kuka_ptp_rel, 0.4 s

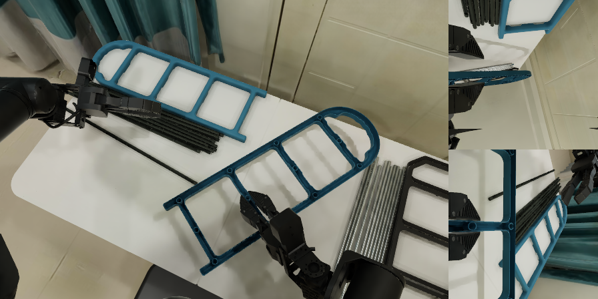R joints -43 -50 91 -121 -54 13 -22, 346 53 123, 45 70 -55, 84 -55 -2, 16. L joints -39 63 -58 -51 90 46 -75, 446 353 176, 37 -91 -17, -17 -25 95, 35. Camera 150 28 888, 35 16 -92, 42 -91 0

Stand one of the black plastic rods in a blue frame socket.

R: PTP_REL {A1 2.89, A2 2.76, A3 1.02, A4 6.52, A5 5.26, A6 -2.59, A7 3.66}
R: GRIP(0.6)
L: PTP_REL {A1 -11.86, A2 -0.55, A3 -6.87, A4 4.43, A5 -19.44, A6 0.27, A7 -6.44}
